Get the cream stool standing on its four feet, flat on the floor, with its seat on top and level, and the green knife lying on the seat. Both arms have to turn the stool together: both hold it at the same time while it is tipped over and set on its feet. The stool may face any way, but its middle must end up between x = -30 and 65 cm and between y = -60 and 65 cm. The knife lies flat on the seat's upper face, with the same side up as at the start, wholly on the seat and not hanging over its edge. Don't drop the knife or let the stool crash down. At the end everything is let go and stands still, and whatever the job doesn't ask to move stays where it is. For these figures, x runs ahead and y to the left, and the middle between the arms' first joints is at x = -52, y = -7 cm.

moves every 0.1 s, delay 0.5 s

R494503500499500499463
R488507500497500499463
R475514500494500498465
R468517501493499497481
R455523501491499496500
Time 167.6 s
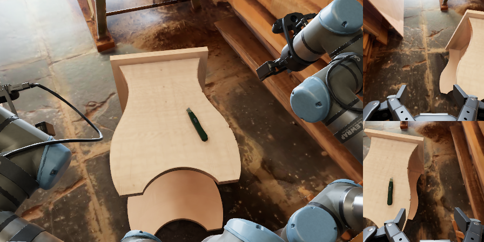C551 R566662421483589543593500536088 L406662362483587547593499536087

R449527501489499495500
R443530500488499494500
R443530500487499494500
R443530500488499495500
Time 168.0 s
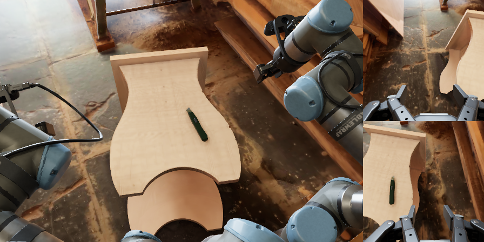C551 R558667421485591538593500536051 L406662362483587547593499536087

R444531501488499495500
R448537501489499495500
R453542502490499495500
R467544502493499497500
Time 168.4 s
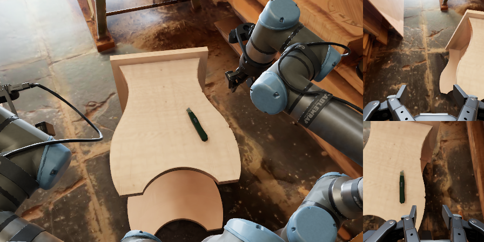C551 R539677421491597524593499538051 L406662362483587547593499536087

R477542502495499498500
R490536501
R495531501
R499520501
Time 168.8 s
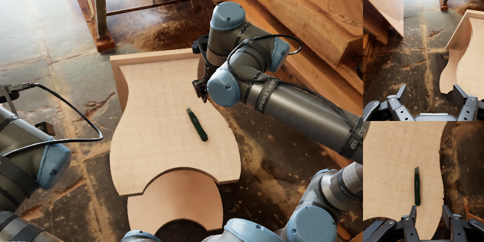C551 R520691421498600509592498539051 L406662362483587547593499536087

R500514501
R500506501
R500504501
hold
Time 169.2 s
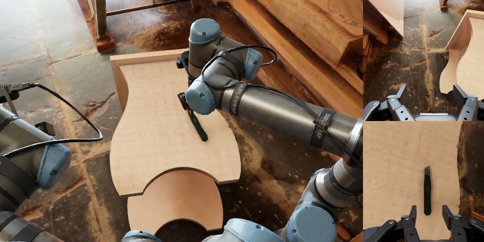C551 R514704422499600505592499540051 L406662362483587547593499536087

hold
hold
hold
R500505501
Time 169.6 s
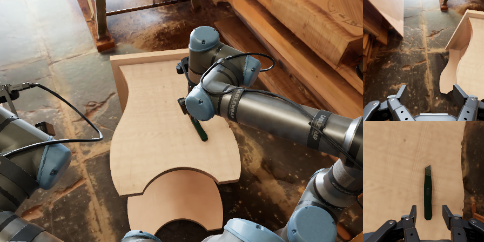C551 R514708422499600505592499540051 L406662362483587547593499536087

R501511501
R501519501
R501523501
R500525501
R500525501
R500522501
R500518501
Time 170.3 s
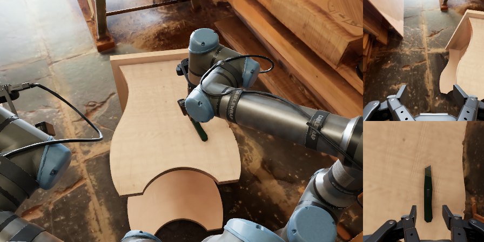C551 R514711423499600505592499540051 L406662362483587547593499536087

R500512501
R500508501
R500504501500500501460
R500502500500500501460
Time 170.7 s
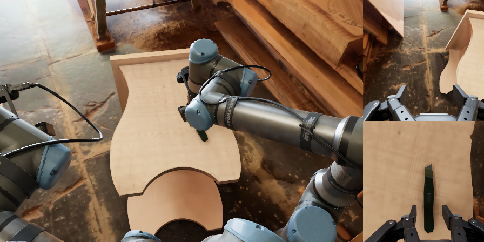C551 R514720423499600505592499540051 L406662362483587547593499536087

R500501500500500500460
R500499500500500500466
R500499500500500500480
R499499500500500500480
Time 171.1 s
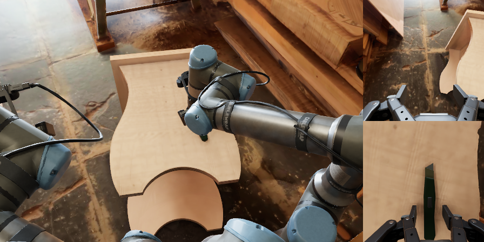C551 R514724423499600505592499540050 L406662362483587547593499536087

R499499500500500500480
hold
hold
hold
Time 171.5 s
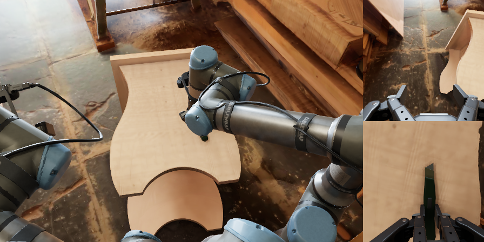C551 R514724423499600505592499540021 L406662362483587547593499536087

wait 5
R501492500
R501484501
R510475511
R518472522
R533476539
R541481549499500500490
R548491557
R548494557
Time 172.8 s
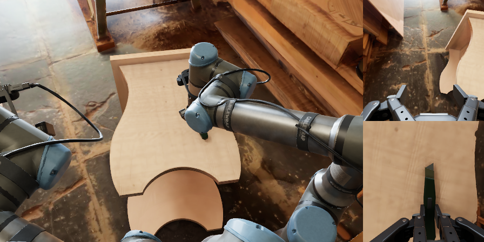C551 R515719424499600505592499540021 L406662362483587547593499536087

R548499557499500500490
R548499557
R548503558498500499490
R548505557
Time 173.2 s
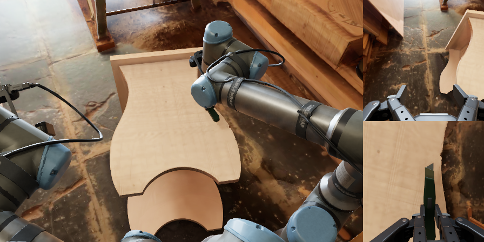C551 R528712441499600504592499540021 L406662362483587547593499536087

R547514556
R547521554
R543534551499500500490
R539542547
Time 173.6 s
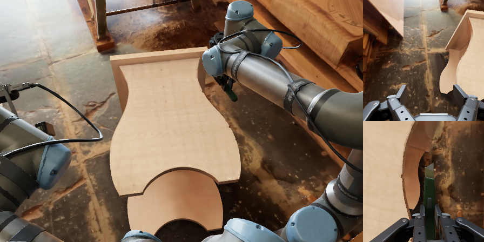C551 R546711462499600503592500540021 L406662362483587547593499536087

R532554539
R528560534
R522567526499500500490
R518571521
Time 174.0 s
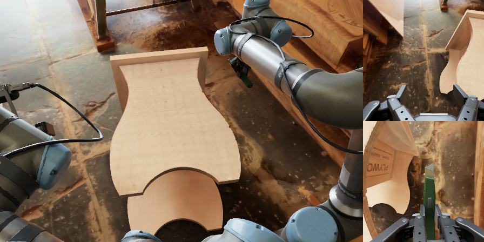C551 R564720484500600501592500539021 L406662362483587547593499536087

R512573514
R509575510
R506576505
R504576503
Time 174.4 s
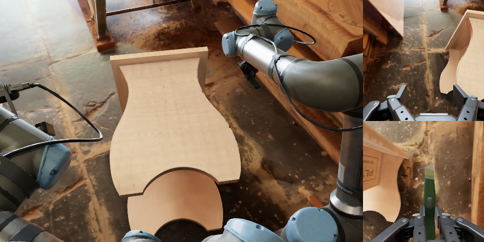C551 R573739495500600501592500539021 L406662362483587547593499536087

R502577500
R501577499
R501577499
R501576499
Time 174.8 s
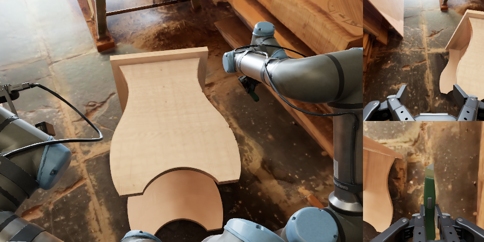C551 R576766500500600500592500539021 L406662362483587547593499536087

R500576499
R500575500
R500576500
R500576500
